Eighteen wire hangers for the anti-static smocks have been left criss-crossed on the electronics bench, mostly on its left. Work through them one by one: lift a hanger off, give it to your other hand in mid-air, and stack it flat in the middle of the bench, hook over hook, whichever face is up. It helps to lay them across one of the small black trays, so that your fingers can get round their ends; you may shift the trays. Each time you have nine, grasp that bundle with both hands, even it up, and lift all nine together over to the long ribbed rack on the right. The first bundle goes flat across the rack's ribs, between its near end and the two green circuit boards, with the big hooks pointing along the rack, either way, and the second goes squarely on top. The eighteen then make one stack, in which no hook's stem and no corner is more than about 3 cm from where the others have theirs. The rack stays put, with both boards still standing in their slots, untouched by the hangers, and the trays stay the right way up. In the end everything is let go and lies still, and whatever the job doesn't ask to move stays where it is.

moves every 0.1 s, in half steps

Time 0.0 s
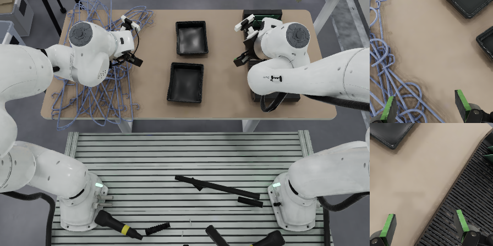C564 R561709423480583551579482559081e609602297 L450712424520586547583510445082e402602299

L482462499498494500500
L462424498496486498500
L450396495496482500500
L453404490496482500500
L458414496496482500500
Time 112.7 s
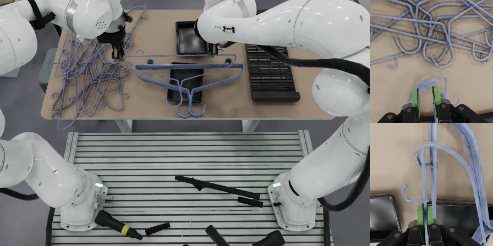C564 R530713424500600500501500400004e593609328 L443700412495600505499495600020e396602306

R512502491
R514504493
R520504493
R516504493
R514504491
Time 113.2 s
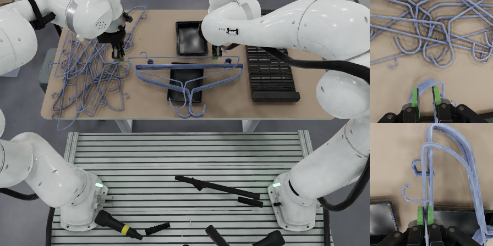C564 R533714423500600500501500400004e594608326 L443700412495600505499495600020e396602306

R514504491498500502496
R514502493
R510502497
hold
hold
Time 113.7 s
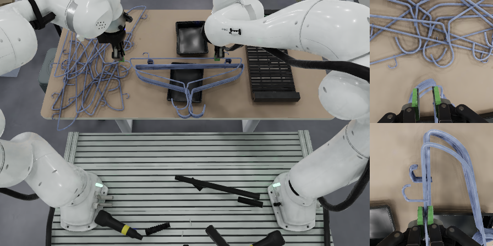C564 R535714422499600499500499400004e595607325 L443700412495600505499495600020e396602306

hold
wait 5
R512510495 L504506500500500494513
R524520491 L508512502499500488513
R522524491 L508518502499500484522
R512520495 L508516500499500484513
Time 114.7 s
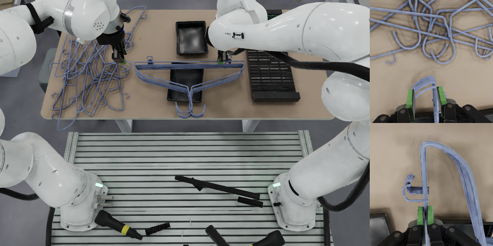C564 R539718420500600499501499400004e596607324 L445703413503600504498496600037e396602306

R502516498 L510514497499502484524
R500516500 L510512497499502486516
R500510502 L508512498499500484525
R500504502 L510512497497500484519
R500500502500502500516 L508514498497500484522
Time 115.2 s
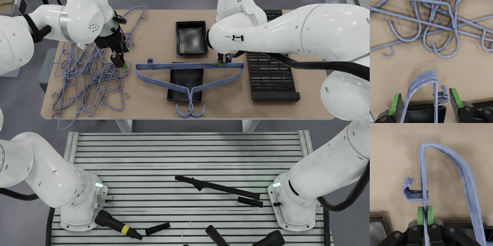C564 R539720420499600499501499400004e596607325 L447706413516599502498498600069e395602306

R500500502500502500516 L510514497499500484513
R498500502500500500515 L510516499499502484512
R498500500500500500507 L510516497499502484500
R500482500 L508514500499500486500
R502464500 L508514500499500486500
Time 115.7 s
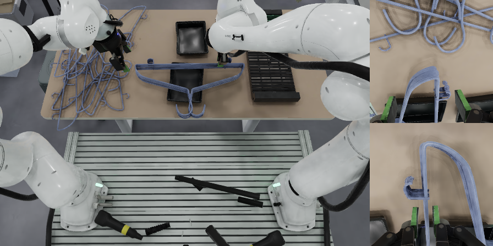C564 R539718420499600500500500400020e596607324 L449709413529596501498499600082e394602307

R522458493500500508511 L508516500499500484500
R539470486499498516511 L510518499499500484500
R555494485499498522532 L508522500500500492500
R551504485501500522524 L508522500
R547508486501500522540 L506522502
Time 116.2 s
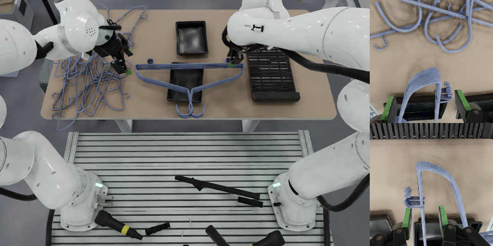C564 R550714418484599499500500400043e602604315 L451714413536593501498500600082e395602310

R549504483501498522538 L502522500
R530500490501498514529 L500516498
R524502491501500510525 L500506498
R522504493501500510517
R534504492501500514508
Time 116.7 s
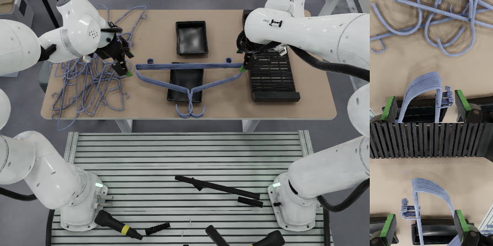C564 R558714416472596500500500400081e606603310 L451717413537593501498500600082e396602311

R522500493500498508500
R510502494500498506500
R510504496500500506500
R518506495500500508500
R516506495500500506500
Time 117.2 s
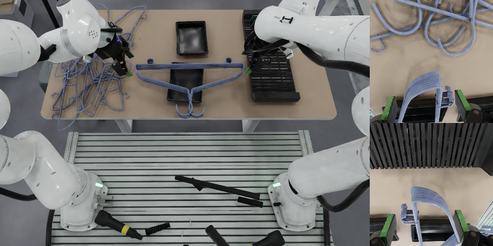C564 R563715415466594499501500400081e607603309 L451717413537593501498500600082e396602311

R510504496500500506500
R512504495500498506500
R510504496
R506502496
hold
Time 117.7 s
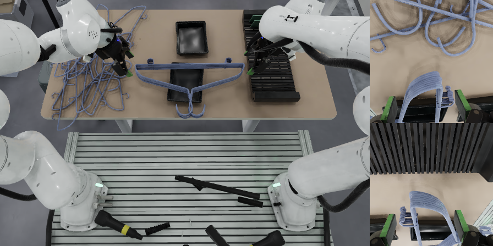C564 R565716414463593499502500400081e608603309 L451717413537593501498500600082e397602311

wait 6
R492520498 L510520499
R486542499 L520540501
R480558501 L526556503
R478556505 L524554505
R480542503 L520542503
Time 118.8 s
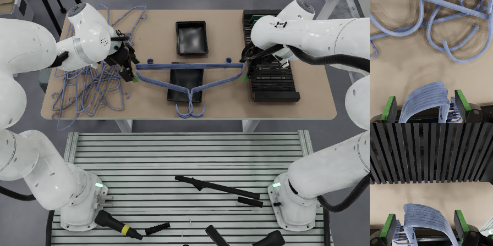C564 R561727413463593499502500400081e606603314 L455727412536593501498500600082e403603316

R484536503 L516538503
R488528503 L514530503
R490524503 L510524503
R494512502 L506512504
R498506504 L502504502
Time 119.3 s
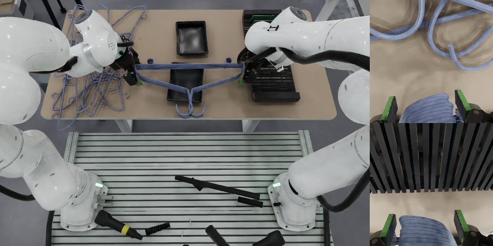C564 R559732413463593499502500400081e604604318 L458733412537593501498500600082e408604320

R498500504500502500460 L502500502500502498460
R498500502500502500460 L502500502500502498460
R500502502500500500460 L502502502498500498460
R500502502500500500460 L500502502498500500460
R500502500500500500460 L502502500500500500460
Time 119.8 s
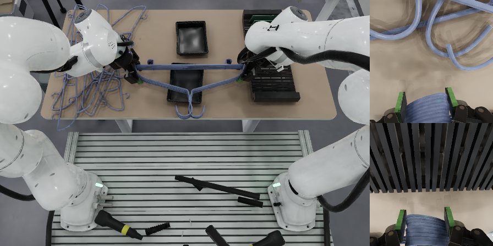C564 R559732413463593499501500400054e604604318 L458733413537593500499500600058e408604320

R498502500500500500460 L502502500500500500460
R498502500500500500460 L502502500500498500460
R498502500500500500460 L502502500500498500460
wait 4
R498492500 L502492500
R498482500 L502482500
R498466500 L502466500
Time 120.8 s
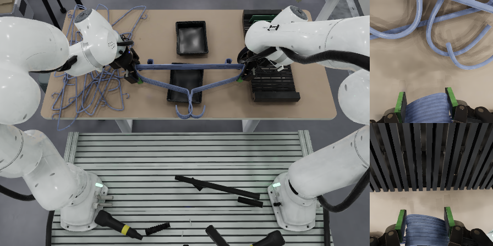C564 R559731414463593499502500400054e604604317 L458731413537593501499500600058e407604319

R498450498 L502452500
R500444498 L502446500
R500448498 L502448500
R500468500 L504468502
R500486498 L502484502
